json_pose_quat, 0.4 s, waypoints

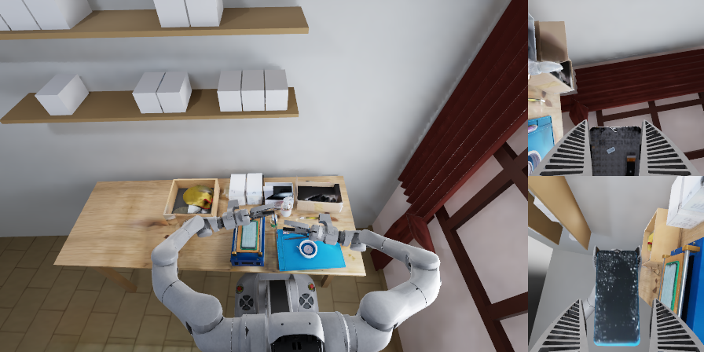R 476 -35 256, 22 98 3, 18 -1 -98, 90. L 562 34 270, 24 -97 5, -17 0 98, 69. Camera -95 68 1306, 64 0 -76, -1 -100 -1
{"right": {"position": [0.476, -0.035, 0.256], "rotation": [0.704, -0.695, 0.014, -0.143], "gripper": 0.090}, "left": {"position": [0.562, 0.034, 0.270], "rotation": [0.708, 0.690, 0.025, 0.148], "gripper": 0.069}}

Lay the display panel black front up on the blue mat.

{"right": {"position": [0.490, 0.000, 0.260], "rotation": [0.707, -0.698, -0.018, -0.110], "gripper": 0.085}, "left": {"gripper": 0.058}}
